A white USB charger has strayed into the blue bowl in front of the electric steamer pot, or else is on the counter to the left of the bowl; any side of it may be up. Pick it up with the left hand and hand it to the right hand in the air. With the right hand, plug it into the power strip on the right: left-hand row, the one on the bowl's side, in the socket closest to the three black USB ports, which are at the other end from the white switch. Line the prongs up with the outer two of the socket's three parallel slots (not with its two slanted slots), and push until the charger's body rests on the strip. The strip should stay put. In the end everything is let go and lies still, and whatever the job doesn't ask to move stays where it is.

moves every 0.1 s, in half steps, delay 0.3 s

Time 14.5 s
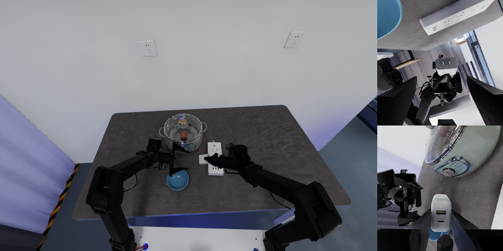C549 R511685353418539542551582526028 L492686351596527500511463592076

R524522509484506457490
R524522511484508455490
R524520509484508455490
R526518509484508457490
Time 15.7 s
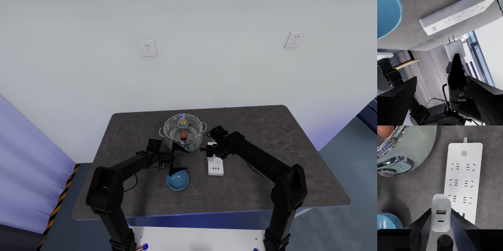C549 R520692363477592531597523503028 L492686351596528500511464593077

R514516501495504486490
R512516501495504486490
R512516499495506486490
R512510497497504488490
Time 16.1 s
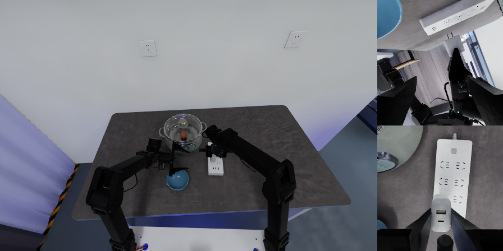C549 R523696364493596526600507500028 L492686351596528500511464593077

R510504496496504492490
R508500496498502494490
R508502496498502494490
R510502496498502494490
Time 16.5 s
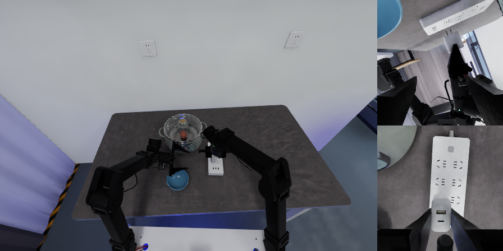C549 R524698364499597524600502499028 L492686351596528500511464593077

R508502496
R506502496
hold
hold
